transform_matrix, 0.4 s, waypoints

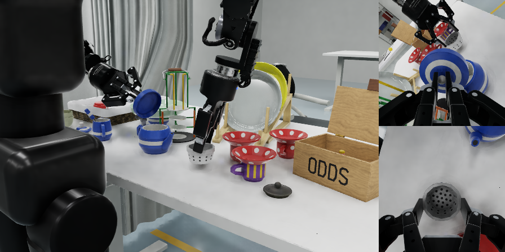R 288 -161 54, -11 23 -97, 92 39 -1, 62. L 307 64 131, 5 -96 -29, -73 16 -66, 13. Camera -315 -654 304, 73 64 -26, 66 -75 0
right matrix: -0.370 0.923 -0.109 0.288 0.893 0.385 0.231 -0.161 0.255 -0.012 -0.967 0.054; gripper: 0.062
left matrix: -0.677 -0.734 0.053 0.307 -0.249 0.160 -0.955 0.064 0.693 -0.660 -0.291 0.131; gripper: 0.013

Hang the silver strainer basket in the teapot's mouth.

right matrix: -0.216 0.975 -0.059 0.299 0.942 0.224 0.249 -0.093 0.255 -0.002 -0.967 0.115; gripper: 0.022
left matrix: -0.678 -0.734 0.054 0.307 -0.249 0.160 -0.955 0.064 0.692 -0.661 -0.291 0.131; gripper: 0.007
